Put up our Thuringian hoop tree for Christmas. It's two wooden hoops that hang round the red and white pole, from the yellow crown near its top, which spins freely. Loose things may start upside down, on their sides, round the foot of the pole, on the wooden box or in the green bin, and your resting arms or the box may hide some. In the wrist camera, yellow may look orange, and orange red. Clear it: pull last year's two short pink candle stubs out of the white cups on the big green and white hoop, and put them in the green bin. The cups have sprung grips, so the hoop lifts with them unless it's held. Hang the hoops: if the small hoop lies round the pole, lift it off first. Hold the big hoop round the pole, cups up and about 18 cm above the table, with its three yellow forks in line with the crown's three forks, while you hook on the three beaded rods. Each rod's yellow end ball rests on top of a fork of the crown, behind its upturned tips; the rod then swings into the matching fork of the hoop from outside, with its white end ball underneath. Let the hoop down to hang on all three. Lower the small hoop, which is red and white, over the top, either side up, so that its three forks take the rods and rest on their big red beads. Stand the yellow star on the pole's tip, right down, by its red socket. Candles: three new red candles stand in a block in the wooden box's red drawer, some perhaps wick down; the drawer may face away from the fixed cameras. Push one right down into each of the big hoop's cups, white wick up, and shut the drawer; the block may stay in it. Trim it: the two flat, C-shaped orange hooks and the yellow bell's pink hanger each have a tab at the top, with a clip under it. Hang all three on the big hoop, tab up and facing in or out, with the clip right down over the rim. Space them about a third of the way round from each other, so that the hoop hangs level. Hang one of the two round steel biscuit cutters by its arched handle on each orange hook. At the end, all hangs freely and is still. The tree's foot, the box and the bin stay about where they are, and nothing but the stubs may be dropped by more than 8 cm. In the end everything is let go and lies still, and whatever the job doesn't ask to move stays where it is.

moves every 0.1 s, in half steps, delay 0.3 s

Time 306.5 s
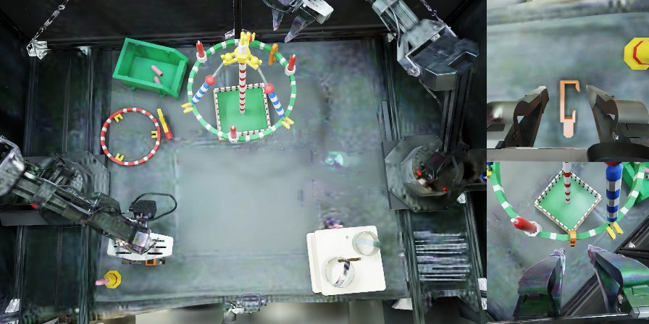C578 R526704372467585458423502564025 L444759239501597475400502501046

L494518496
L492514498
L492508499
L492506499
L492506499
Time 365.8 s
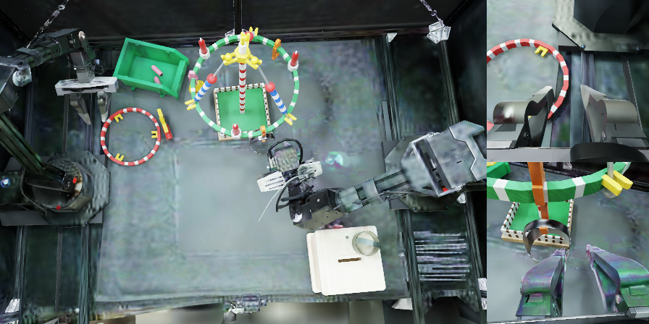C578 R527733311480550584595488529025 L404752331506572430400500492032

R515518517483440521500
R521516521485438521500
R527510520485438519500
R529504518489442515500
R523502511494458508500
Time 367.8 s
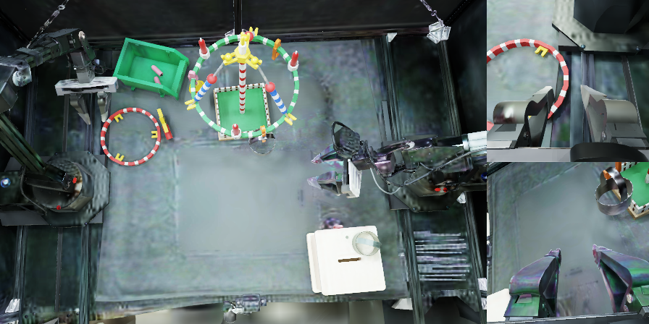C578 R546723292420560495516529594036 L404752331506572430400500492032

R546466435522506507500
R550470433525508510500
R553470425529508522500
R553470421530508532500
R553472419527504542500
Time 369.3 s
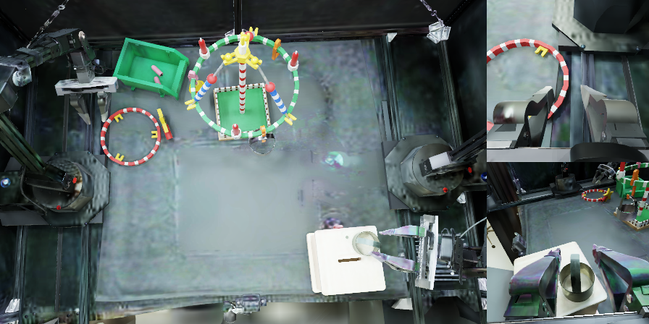C578 R579713252403519517518505598036 L404752331506572430400500492032

R549530489511506523500
R553534493512506525500
R554536497512508527500
R536522500509506519500
R518508501505504510500
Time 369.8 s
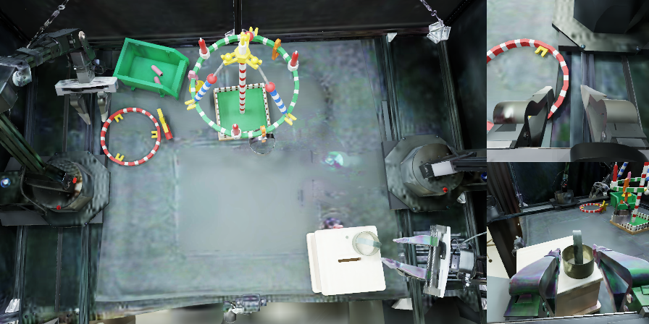C578 R588719248402503520520503598036 L404752331506572430400500492032

R506500504504504504500
R504498504
R504498502
R504498502
hold
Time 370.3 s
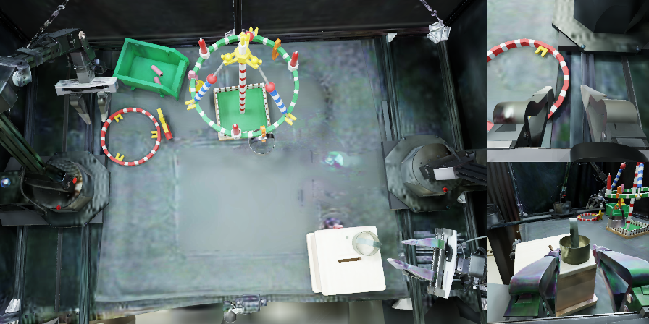C578 R593723248403494522522501598036 L404752331506572430400500492032

hold
hold
hold
R480498507
R461496512
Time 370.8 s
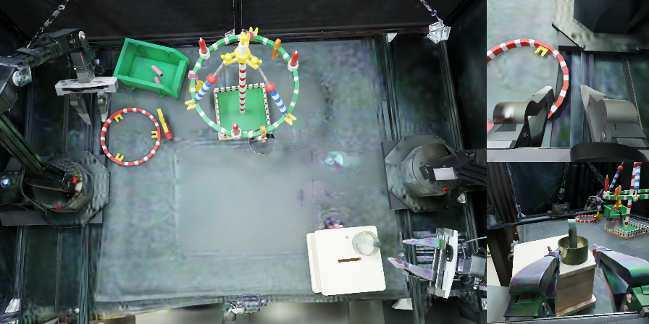C578 R594722248403493523523501597036 L404752331506572430400500492032

R451496515500498500500
R457496515
R465496512
R471496510
R473496510
R475496510
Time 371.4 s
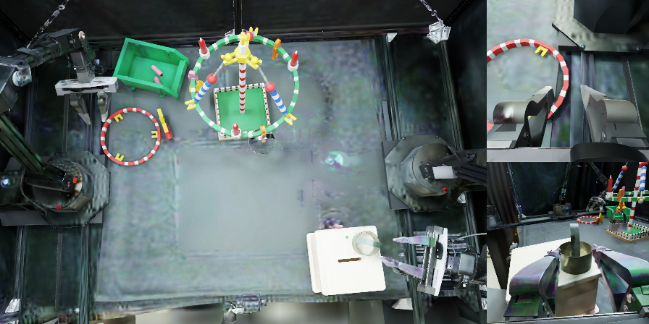C578 R587722249403492521521500598036 L404752331506572430400500492032

R479496509
R481496509
R483496509
R483496509
R483496511
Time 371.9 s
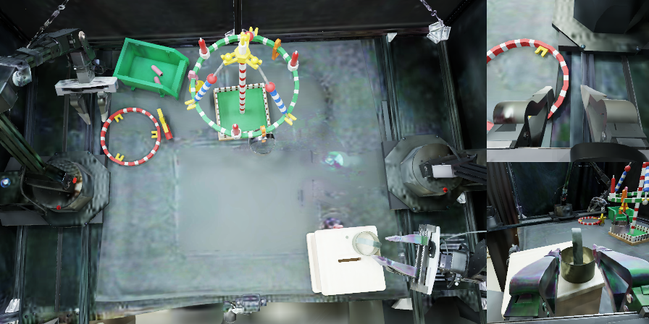C578 R583722250403492521521500598036 L404752331506572430400500492032

R485498509
R490498507
R494498508
R496498508
R496498508
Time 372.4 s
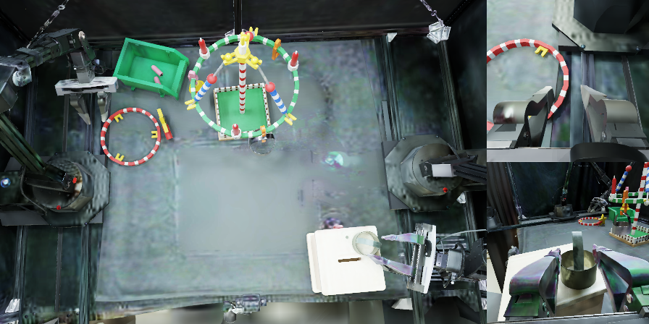C578 R581721250403492521521500598036 L404752331506572430400500492032

R494500508
R496500506
R498500504
hold
hold
hold
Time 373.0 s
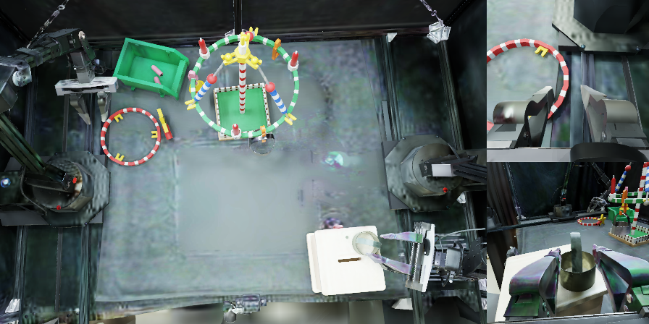C578 R581721251403493521522500598036 L404752331506572430400500492032

R500500500498500500464
R498500500498500500464
R500500500500500500477
R500500500500500500489
R500500500500500500489
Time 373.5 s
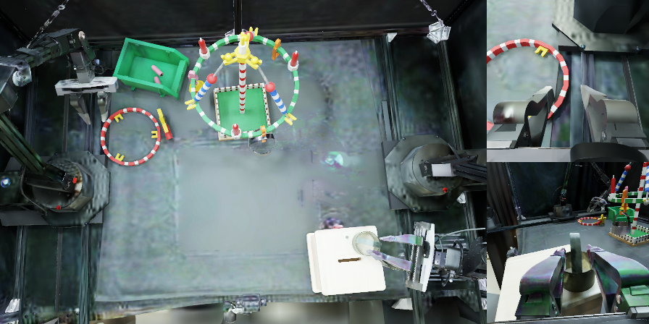C578 R581721251403493521521501598011 L404752331506572430400500492032

R500500500500500500489
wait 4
R500488500
R498478500
R498468500
R498464502
R496466506502502498490
R491468509
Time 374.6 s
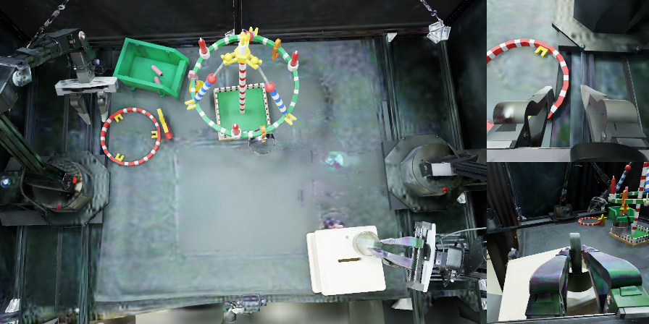C578 R580719251403493521521502598011 L404752331506572430400500492032

R483472517498502496490
R479474523498502494490
R476478525499502492490
R474480524497502492490
R461484546495504486490
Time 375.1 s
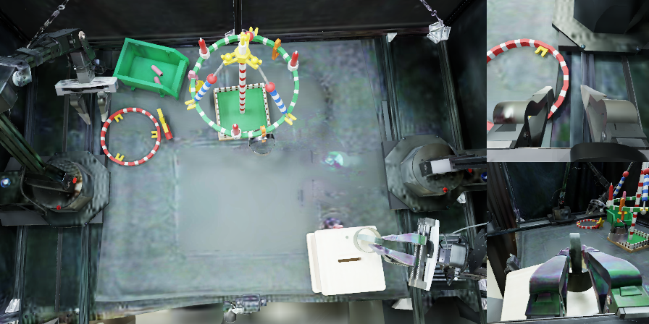C578 R578712254403495522522502597011 L404752331506572430400500492032

R450488567495506480490
R438492594494508472490
R435494612492508467490
R443498615492510467490
R453502607492510469490
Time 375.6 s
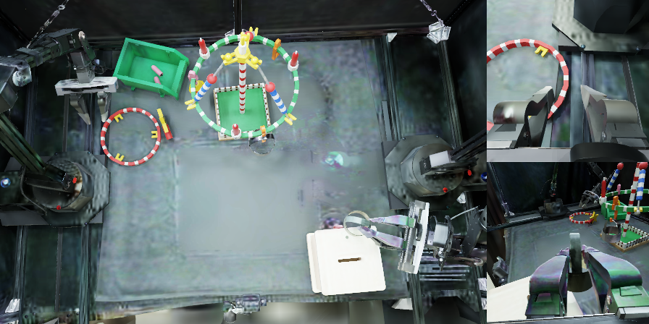C578 R569708267404510527527502596011 L404752331506572430400500492032

R462502598494508474490
R468500592494506476490
R473498580493504482490
R477498573493504486490
R482500557495502490490
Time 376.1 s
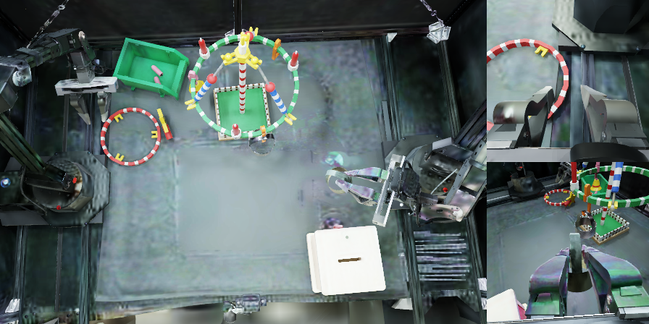C578 R558708292412534532535501594011 L404752331506572430400500492032

R485498545496502494490
R488498537496500496490
R488498533
R488498537498500496490
R488500535
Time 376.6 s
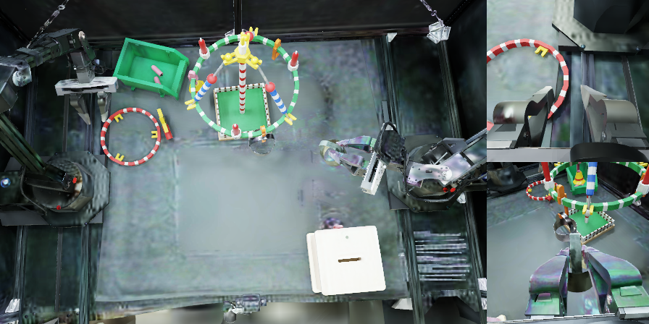C578 R556708305415541534538502593011 L404752331506572430400500492032

R488500533
R488500531
R490502531
R490504531
R490504533
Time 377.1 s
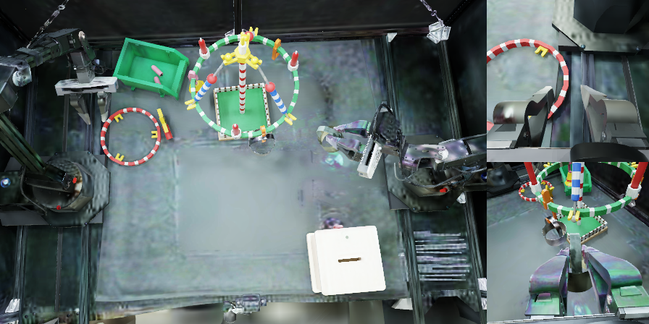C578 R555708314416543534538502592011 L404752331506572430400500492032

R490506533
R490508535
R489510539
R489512543498500502490
R489514545
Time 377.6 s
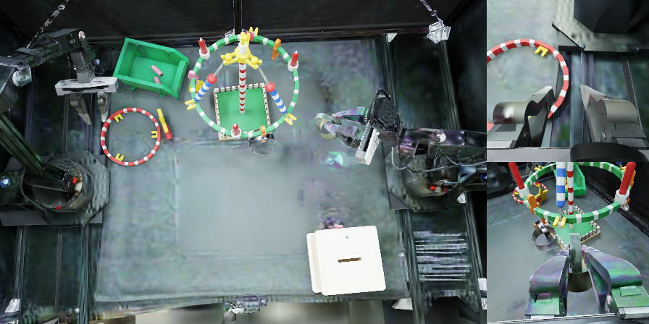C578 R554709321416542534538501592011 L404752331506572430400500492032

R489514547498500504490
R489516545500498504490
R490520560499500508490
R491524574499502512490
R490526588501506516490
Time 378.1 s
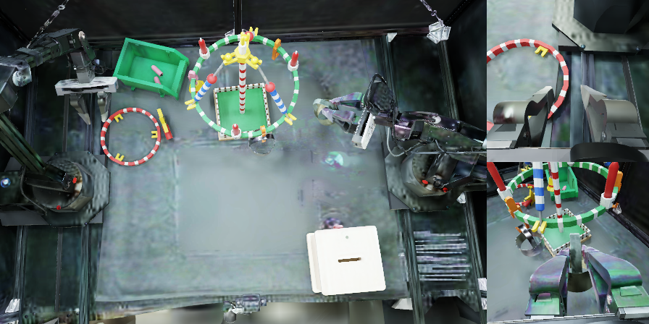C578 R553711332416541535538500592011 L404752331506572430400500492032

R488526591503510518490
R482528599505512522490
R477528611508516527490
R458528628516524533490
R441528641524532540490
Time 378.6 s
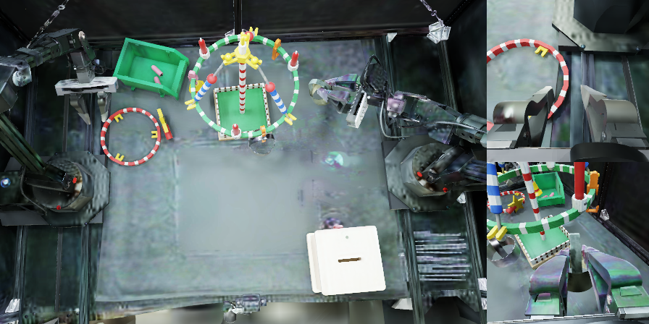C578 R552718347414534538540500592011 L404752331506572430400500492032

R426522632527538546490
R417516615531538550490
R444506569522526533490
R474498532513514517490
R493490516508506506490
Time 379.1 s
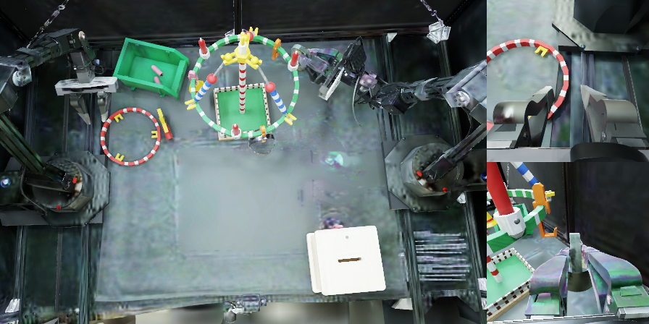C578 R540726375420502559559501580011 L404752331506572430400500492032

R495490512506502504490
R495490510504502504490
R496490508
R498492504
R500496502
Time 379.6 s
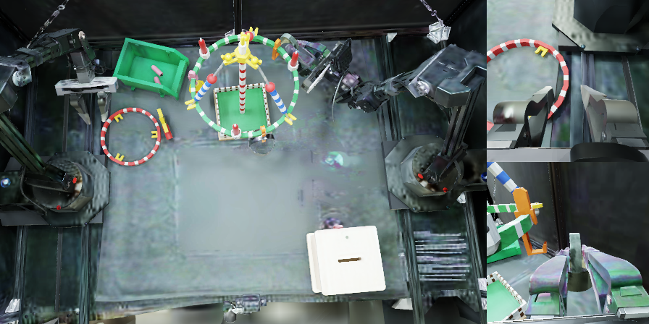C578 R537727378423495563563502577011 L404752331506572430400500492032

hold
hold
hold
hold
hold
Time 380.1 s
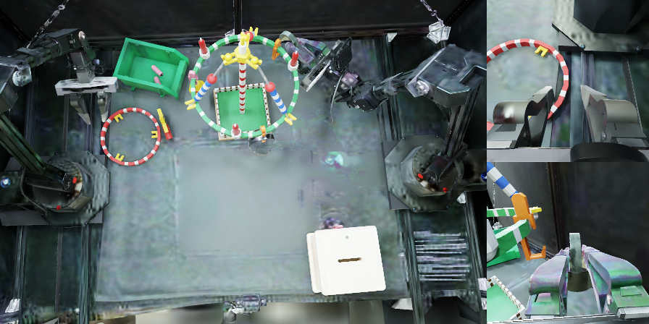C578 R537726379423493564564502577011 L404752331506572430400500492032

R491504487502500498490
R484508473
R474508464
R472508462500498498490
R478506469
R480504471
R482502473
R480500471
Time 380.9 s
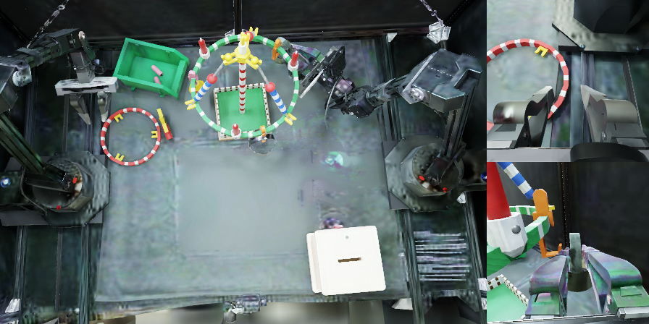C578 R532726373423492564564500577011 L404752331506572430400500492032

R485502477
R489500481
R493498488
R493500488
R493506492
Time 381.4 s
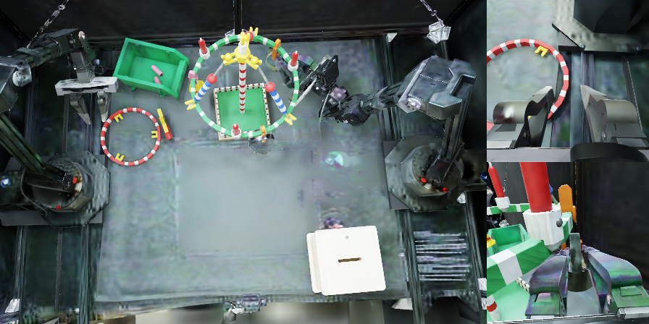C578 R529727369424493564564500577011 L404752331506572430400500492032

R496512494
R498512496
R498512496
R498510498
R498510500
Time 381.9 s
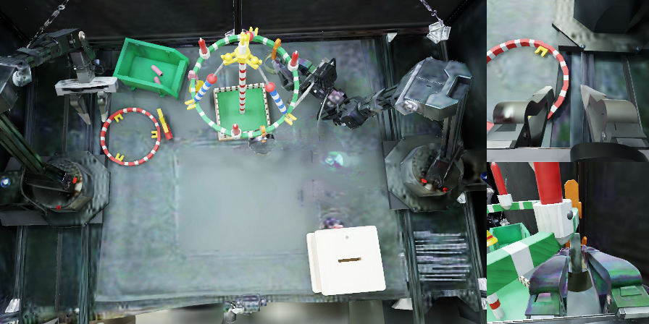C578 R528728368424493564564500577011 L404752331506572430400500492032

R498508498
R502508500
R504508502
R502506502
R502504504
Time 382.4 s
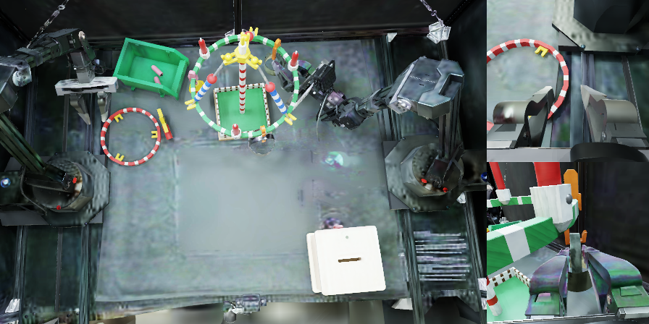C578 R528730368424493564564499576011 L404752331506572430400500492032

R502500504
hold
hold
hold
hold
hold
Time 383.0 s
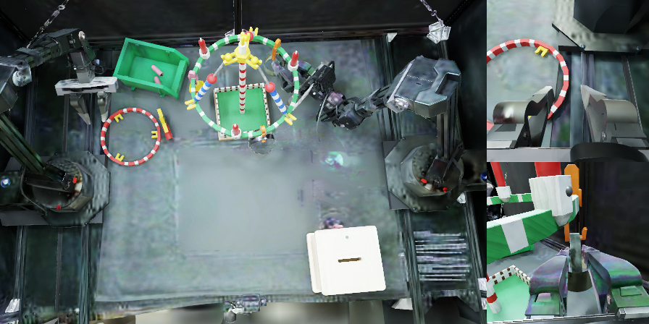C578 R528731368423493564564499577011 L404752331506572430400500492032

hold
hold
R500498500500500500518
R500500498500500500518
R500498500500500500515
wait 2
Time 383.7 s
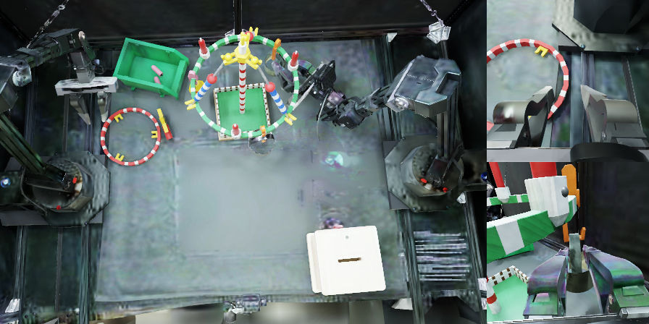C578 R528731368423493564564500577020 L404752331506572430400500492032

hold
hold
hold
hold
hold
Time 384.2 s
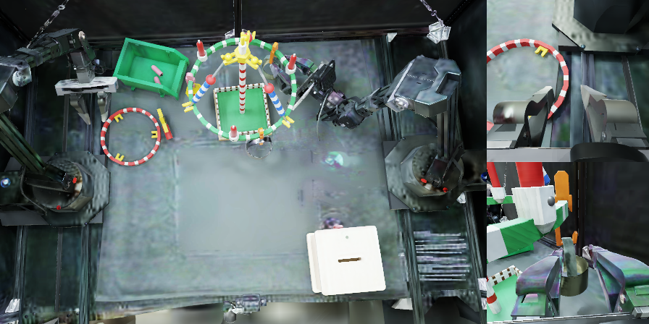C578 R528731368423493564564500577028 L404752331506572430400500492032

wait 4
R517504485
R534506470
R545504459
R547506455
R528504466 L501514482
R511504479 L502526470
R503504488 L504532464
R501504490 L504526470
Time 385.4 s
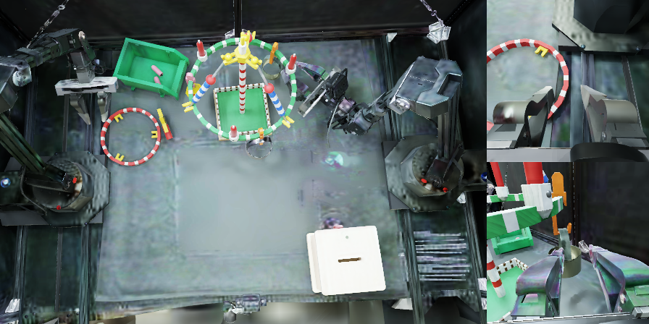C578 R537732362424493564565500576028 L404753331506572431400500492032

R499504492 L504522474
R499504492 L503520478
R499504492 L503518480
R500504494 L503514482
L501514484
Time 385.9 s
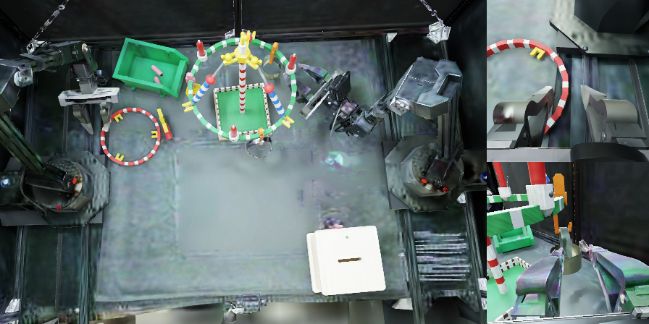C578 R537731362424492564564500577028 L405758325506572431400500491032

L499512486
L497514482
L497516480
L495516478
L493516480
